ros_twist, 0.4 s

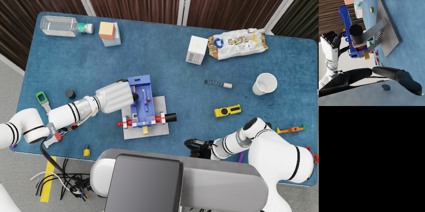R 299 -92 96, 35 91 -21, -29 -11 -95, 0, tips -10 87 124, -7 113 130, -15 88 81, -33 87 76, -52 92 73. L 418 138 136, 28 4 -96, 41 -91 8, 76, tips -7 54 139, -8 147 147, 6 89 89, 23 90 84, 42 97 82. Camera 197 -20 1105, 21 3 -98, 13 -99 0

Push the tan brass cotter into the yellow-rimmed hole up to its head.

right_twist: {linear: {x: 0.001, y: 0.001, z: 0.002}, angular: {x: 0.00, y: 0.00, z: 0.01}}
right_gripper: {position: 0.000}
right_thumb: {thumb_x: 0.000, thumb_y: 0.000, thumb_z: 0.000}
right_index: {index_x: 0.000, index_y: 0.000, index_z: 0.000}
right_middle: {middle_x: 0.000, middle_y: 0.000, middle_z: 0.000}
right_ring: {ring_x: 0.000, ring_y: 0.000, ring_z: 0.000}
right_little: {little_x: 0.000, little_y: 0.000, little_z: 0.000}
left_twist: {linear: {x: 0.022, y: 0.109, z: -0.021}, angular: {x: -0.09, y: 0.05, z: 0.40}}
left_gripper: {position: 0.052}
left_thumb: {thumb_x: 0.000, thumb_y: 0.016, thumb_z: 0.000}
left_index: {index_x: 0.003, index_y: -0.025, index_z: 0.000}
left_middle: {middle_x: 0.000, middle_y: 0.000, middle_z: 0.000}
left_ring: {ring_x: 0.000, ring_y: 0.000, ring_z: 0.000}
left_little: {little_x: 0.000, little_y: 0.000, little_z: 0.000}
